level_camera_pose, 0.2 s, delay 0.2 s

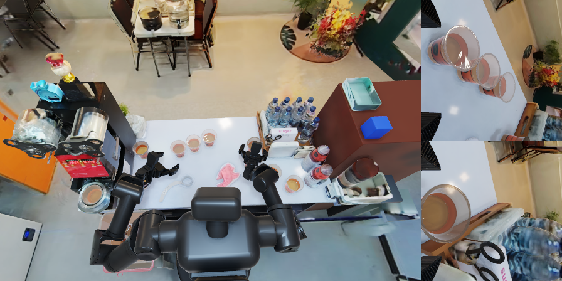R 254 1207 608, 25 55 80, 96 0 -30, 105. L -213 1177 520, 51 54 67, 79 0 -61, 105. Camera 1328, 0 88 47, 100 0 0
R564802402525555580596500470105 L447794380551554567579500439105

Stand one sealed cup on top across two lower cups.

R565804406525555580595500470105
